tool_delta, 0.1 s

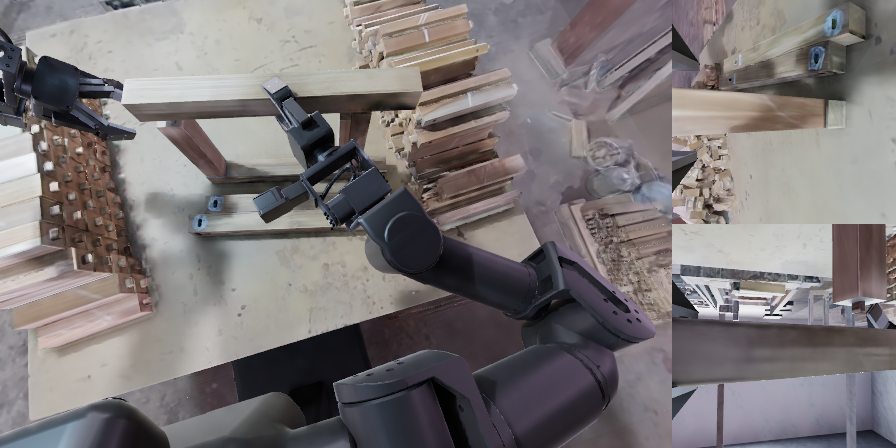R -91 403 311, -59 0 81, 0 -100 0, 45. L -360 458 316, 72 70 4, -5 0 100, 60. Camera 725, 1 97 25, 100 -1 0

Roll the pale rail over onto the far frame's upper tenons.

R496503503499499500455 L500500500500500500501
